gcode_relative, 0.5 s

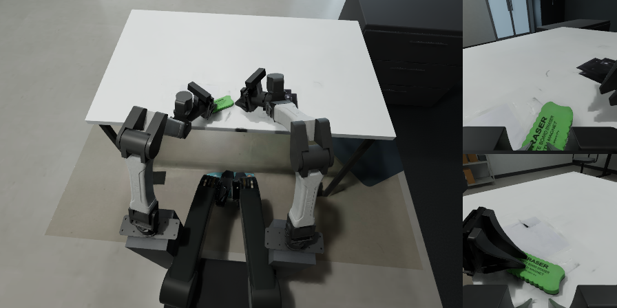R 494 -21 71, 47 81 -34, 86 -52 -3, 19. L 510 87 26, 81 -55 -20, -57 -82 -7, 18. Camera -199 -32 852, 50 2 -87, 8 -100 2

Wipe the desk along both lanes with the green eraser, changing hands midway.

T1 G91 G1 X2.1 Y2.7 Z-1.6 A0.2 B-0.2 C0.6 S20.9
T2 G91 G1 X-12.7 Y-32.7 Z9.9 A0.1 B-0.3 C-2.2 S19.8
